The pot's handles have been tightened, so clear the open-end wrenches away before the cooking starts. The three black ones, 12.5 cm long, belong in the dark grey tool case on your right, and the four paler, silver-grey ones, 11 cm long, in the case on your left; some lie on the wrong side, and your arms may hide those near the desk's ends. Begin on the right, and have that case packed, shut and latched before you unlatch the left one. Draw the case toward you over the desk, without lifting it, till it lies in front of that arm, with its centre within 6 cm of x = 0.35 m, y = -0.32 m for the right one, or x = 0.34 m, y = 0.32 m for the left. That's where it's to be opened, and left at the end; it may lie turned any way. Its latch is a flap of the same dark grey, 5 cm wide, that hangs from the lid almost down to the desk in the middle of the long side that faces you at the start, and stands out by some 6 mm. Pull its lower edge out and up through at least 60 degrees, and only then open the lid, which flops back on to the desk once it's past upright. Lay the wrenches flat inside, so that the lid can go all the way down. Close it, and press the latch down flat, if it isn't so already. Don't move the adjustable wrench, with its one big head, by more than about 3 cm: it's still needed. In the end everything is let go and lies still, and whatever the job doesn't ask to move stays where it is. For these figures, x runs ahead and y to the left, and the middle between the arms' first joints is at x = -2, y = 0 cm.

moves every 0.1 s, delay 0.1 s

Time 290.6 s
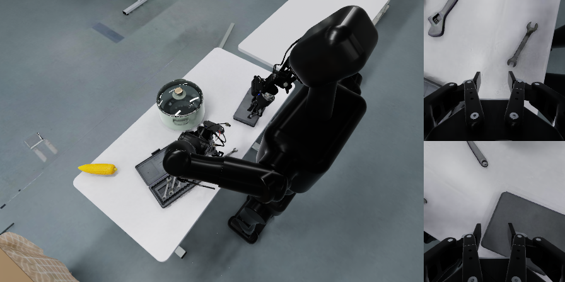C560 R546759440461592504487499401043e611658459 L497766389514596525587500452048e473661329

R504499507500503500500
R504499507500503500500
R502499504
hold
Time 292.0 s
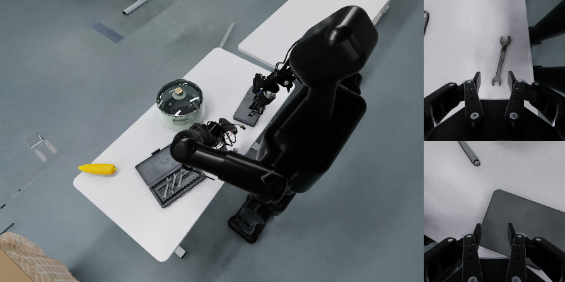C560 R547759443461592506483499401043e613657459 L514770394522596519567499426048e478664342

L521519506500513500500
L512520502499507500500
L506518500
L501513499
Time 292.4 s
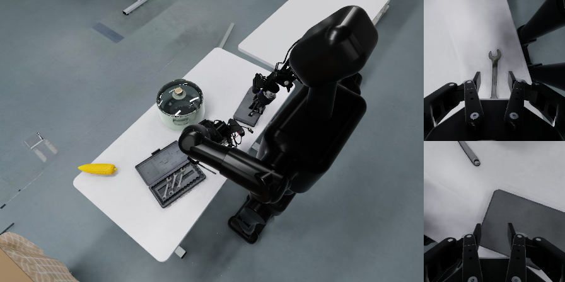C560 R547759443461592506483499401043e613657459 L521777396524596516556499417048e482668349

L501508498
L500504499500500501460e498507496
L499502499500500501460e498506496
L501500500500500499464
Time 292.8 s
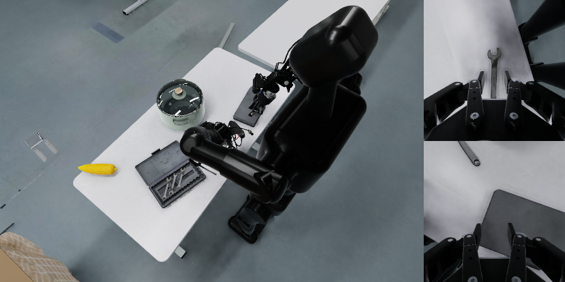C560 R547759443461592506483499401043e613657459 L521780396523596515556500417028e483671349

L500500499500501499480
L499500500500500500480
L499500499500500500480
L500488499
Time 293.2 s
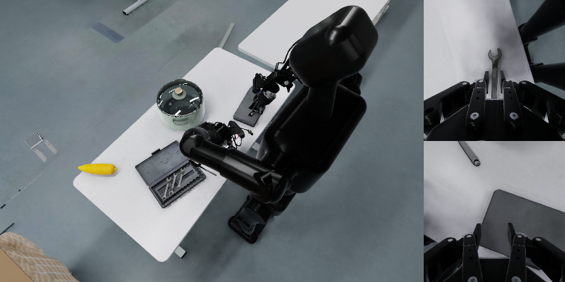C560 R547759443461592506483499401043e613657459 L521780396524596515555499417020e482671348

L500475500
L499468502
L499468502
L499481501
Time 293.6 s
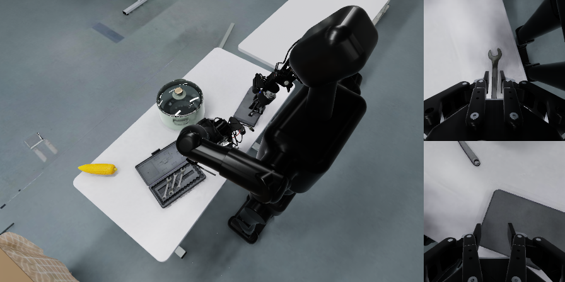C560 R547759443461592506483499401043e613657459 L521771395524596515555499417020e481666347

L499494501
hold
hold
R506497506500500500540 L490499495500495500490
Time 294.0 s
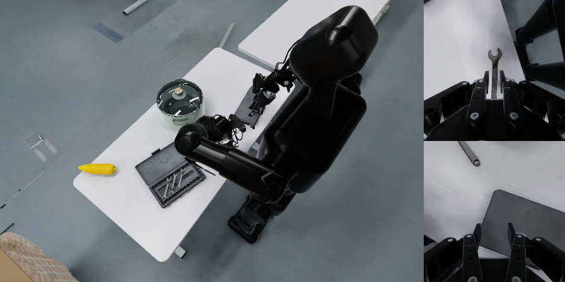C560 R547759443461592506483499401043e614657459 L521768396524596515555499417020e480663345

R512494513500500500540 L480499489500491500490
R517491521500500500530 L471499485500488500490
R519489524500501500511 L468500483500486500490
R516490524 L472500485500487500490
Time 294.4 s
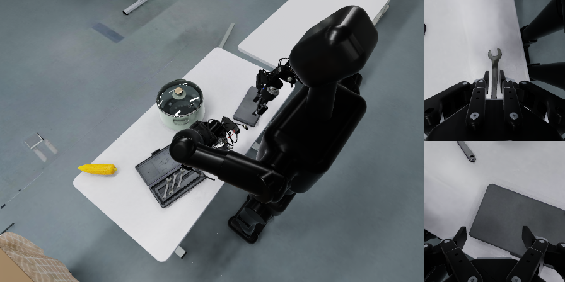C560 R553756448461592504484498401085e620654458 L512767392522596519566500425020e476662339

R516490523 L473500484499487500490
R519489524 L470499483499486500490
R517490523 L472500485500488500490
R512492519 L472500485500488500490
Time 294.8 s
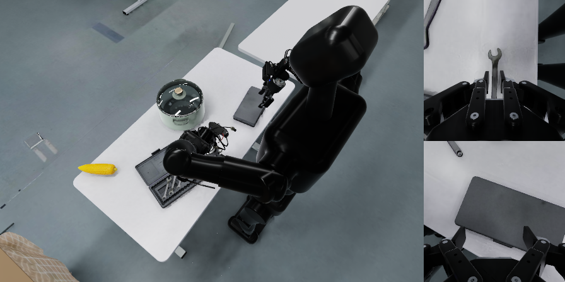C560 R560752456462592505483498401086e629651455 L500767386518596522579499438020e473661329

R511494515 L470499483500486500490
R509495512 L472499485500488500490
R505497507 L472500485500488500490
R501499503 L469500484500486500490
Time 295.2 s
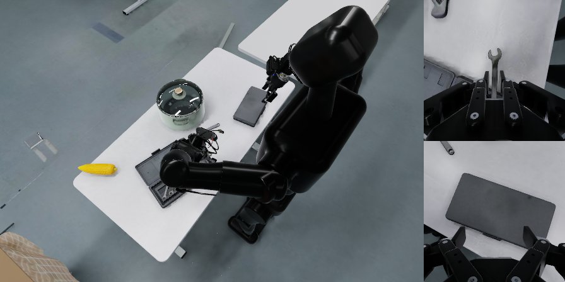C560 R564750461461592505483498402086e634649453 L489767381514596525588499453020e471660320

L472500485500487501490
L472500485500487500490
L469501483500486500490
L473501486500488500490
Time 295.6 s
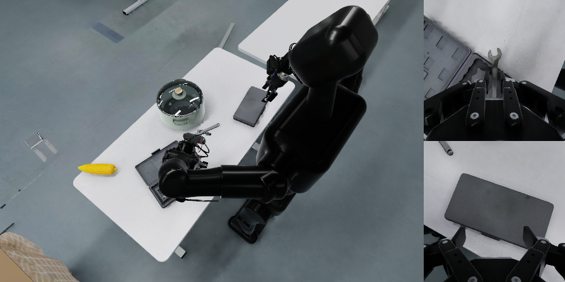C560 R564750462461592506482498402086e634649453 L477767375509596527596499471020e471659313

L482510490500492500490
L486518492500494500490
L492519494499497500490
L498515498
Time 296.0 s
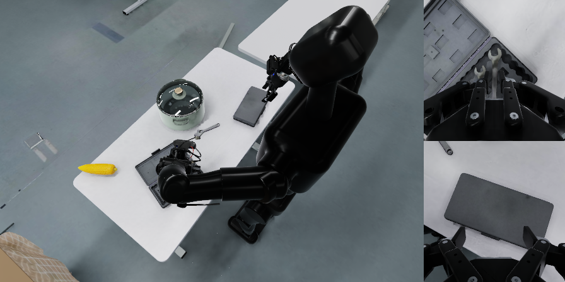C560 R564750462461592506482499402086e634649453 L469771371505596528598500482020e471661311

L501507501500500500514
L501503500500500500513
L500501500500500500511
hold
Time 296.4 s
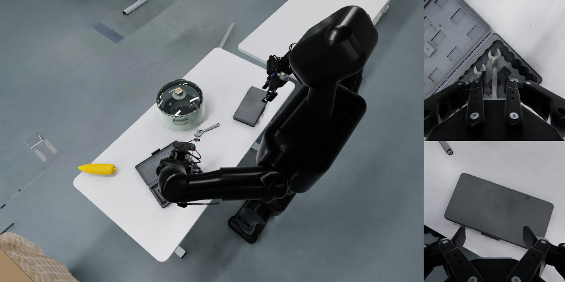C560 R564750462461592506482499402086e634649453 L468774371505596528598500482031e471663312

hold
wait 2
L500487500
L500474500
L492472505502497501537
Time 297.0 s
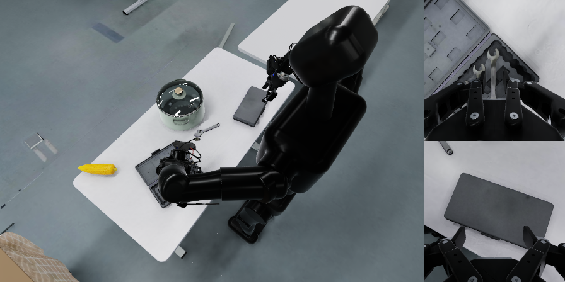C560 R564750462461592506482499402086e634649453 L469771371506596527598499482032e471662311

L486476510504493501537
L477487515506488502525
L472496518507484502507
L470502518507483502500
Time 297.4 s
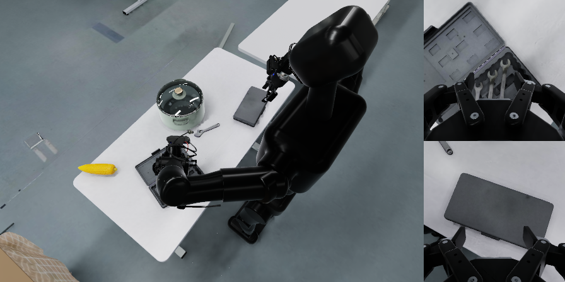C560 R564750462461592506482499402086e634649453 L462763376500594534600501496069e471659308

L471503519507483502500
L471503519507483502500
L471503520507484502500
L471504520507484502500
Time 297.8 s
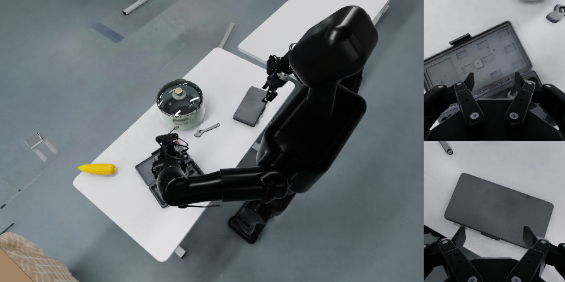C560 R564750462461592506482499402086e634649453 L449764384488590542598503521069e471664310

L473504519507484502500
L484502511504490501500
L487502510503492500500
L484501511504490501500
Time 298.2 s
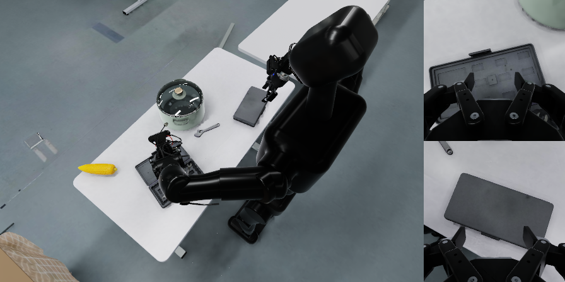C560 R564750462461592506482499402086e634649453 L439765390478586546592503540069e471669314

L484501511504491501500
L489502508503494500500
L491501507503495501500
L492501506502495501500
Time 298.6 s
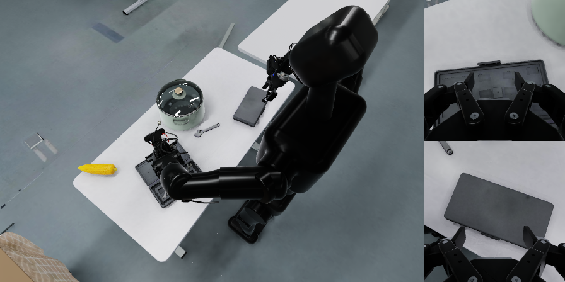C560 R564750462461592506482499402086e634649453 L433765394472584547587501550069e471672317

L493501506502496500500
L494500505502496500500
L495500505501496500500
L494500505501497501500
